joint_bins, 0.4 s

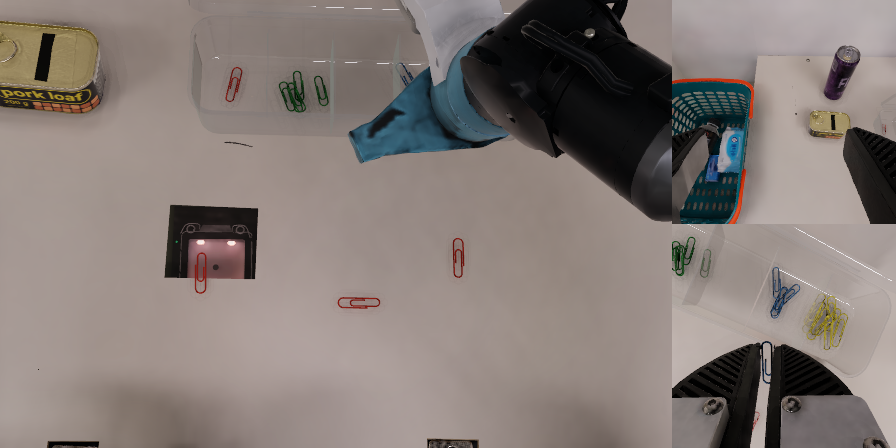R joints 31 89 -59 -15 47 17, 315 -138 89, 37 2 -93, 40 -91 13, 7. L joints -1 42 -69 0 68 0, 213 290 338, 80 0 -60, 1 -100 2, 94. Camera 7 -11 699, 34 -7 -94, -1 -100 7

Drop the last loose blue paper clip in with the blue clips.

127 137 127 117 119 148 8 128 128 128 128 128 128 255
